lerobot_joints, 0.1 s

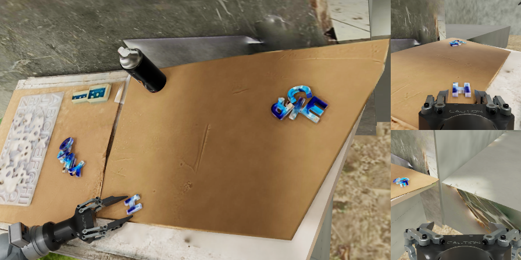R joints -108 44 86 87 30 -7 -71, 296 -557 223, 70 41 -58, 51 -86 1, 101. L joints 87 -47 -35 -63 -36 -39 71, 253 343 12, 52 -80 -31, -84 -54 0, 51. Camera 175 -202 704, 33 47 -82, 18 -88 -44
{"right_j1.pos": -107.7, "right_j2.pos": 43.9, "right_j3.pos": 85.9, "right_j4.pos": 86.7, "right_j5.pos": 30.5, "right_j6.pos": -7.5, "right_j7.pos": -70.9, "right_grip.pos": 100, "left_j1.pos": 87.0, "left_j2.pos": -46.9, "left_j3.pos": -34.6, "left_j4.pos": -63.4, "left_j5.pos": -36.3, "left_j6.pos": -38.6, "left_j7.pos": 70.6, "left_grip.pos": 51}

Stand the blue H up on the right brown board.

{"right_j1.pos": -107.7, "right_j2.pos": 43.9, "right_j3.pos": 85.9, "right_j4.pos": 86.7, "right_j5.pos": 30.5, "right_j6.pos": -7.5, "right_j7.pos": -70.9, "right_grip.pos": 100, "left_j1.pos": 86.6, "left_j2.pos": -47.3, "left_j3.pos": -34.3, "left_j4.pos": -63.9, "left_j5.pos": -35.5, "left_j6.pos": -38.3, "left_j7.pos": 69.8, "left_grip.pos": 51}
